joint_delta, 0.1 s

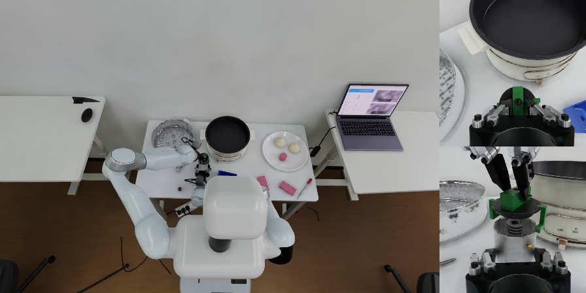R joints -18 90 -72 64 73 20 70, 567 100 37, 91 -2 -42, -3 -100 0, 64. L joints -36 -55 99 -94 -114 21 -20, 571 98 135, 41 -26 -87, -54 -84 0, 18. Camera -128 10 1465, 50 -1 -86, 0 -100 1

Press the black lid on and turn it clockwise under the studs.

R500500500500500500500459 L507487518511500483509482
